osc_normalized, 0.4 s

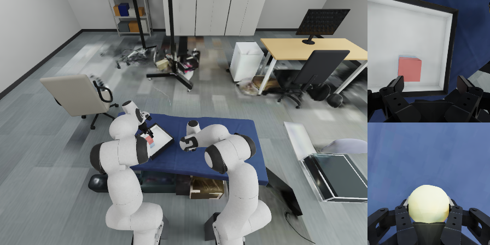R 541 -27 52, 2 0 -100, -94 -34 -1, 50. L 566 317 186, -10 -27 -96, -58 -77 28, 85. Camera -94 12 1149, 64 2 -77, 3 -100 -1

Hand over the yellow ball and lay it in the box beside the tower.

[-0.006, 0.007, 0.173, 0.435, 0.068, -0.085, 0.77, -0.061, -0.263, 0.058, -0.337, 0.130, 0.129, -1.00]
